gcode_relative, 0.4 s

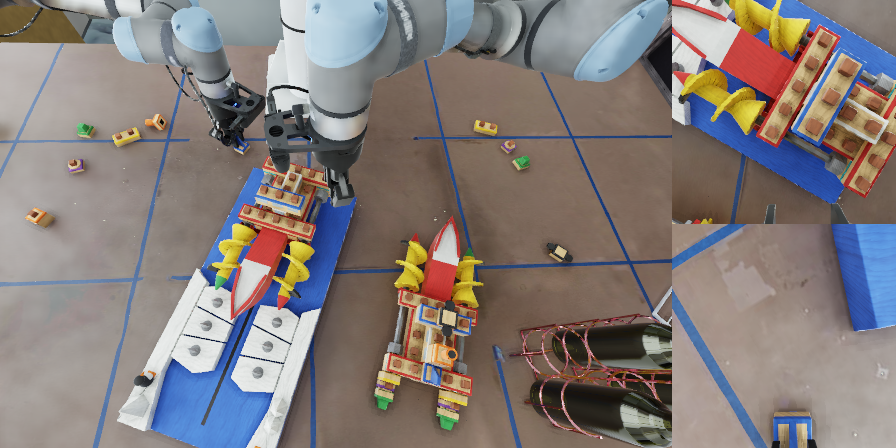R 227 -197 33, 0 0 -100, 86 -52 0, 24. L 502 43 221, 0 0 -100, -99 -16 0, 49. Camera 795 8 705, -42 7 -91, 6 100 5

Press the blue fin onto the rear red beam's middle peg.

T1 G91 G1 X0.0 Y0.0 Z0.0 A0.0 B0.0 C0.0 S24.0
T2 G91 G1 X13.1 Y120.1 Z-6.7 A0.0 B0.0 C26.0 S49.6
